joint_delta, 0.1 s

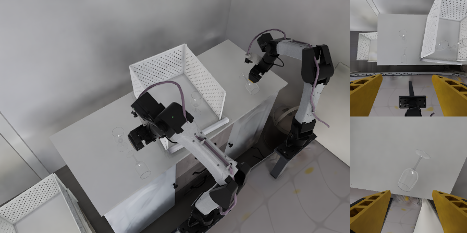R joints -20 104 76 -47 -4 -32, 371 -397 124, 26 -1 -97, 22 -97 7, 78. L joints 12 76 99 -83 7 11, 278 320 362, 50 -1 -86, -1 -100 1, 94. Camera -193 575 1169, 47 -37 -80, -61 -79 0

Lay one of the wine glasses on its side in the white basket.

R511514481524526651499
